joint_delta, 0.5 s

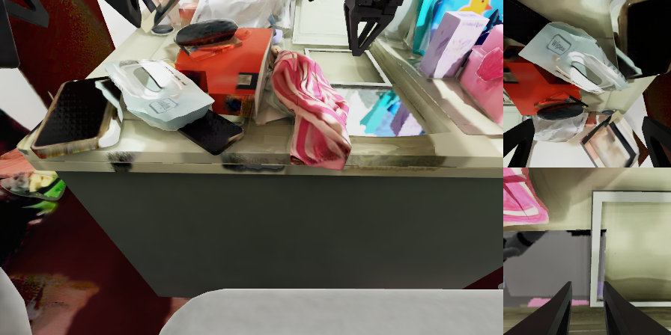R joints -105 32 -77 -74 18 37 -89, 543 -134 63, 0 1 -100, 100 -7 0, 26. L joints -82 111 -30 -136 -9 -62 -58, 334 217 168, 57 0 -82, 0 100 0, 89. Torso joints 240. Base. Camera 64 59 236, 70 0 -72, 0 -100 0

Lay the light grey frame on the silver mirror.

R519485465512520497549499 B500500500
